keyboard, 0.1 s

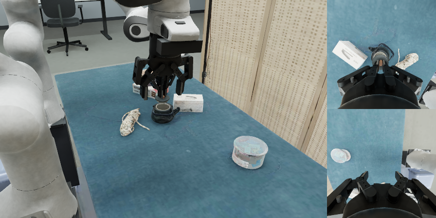R -1 292 569, -7 100 0, -92 -6 -39, 85. L -1 460 909, 0 100 0, -76 0 -65, 10. Camera 580, 0 51 86, 100 -1 0

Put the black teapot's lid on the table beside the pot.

L> a8 w14 x10
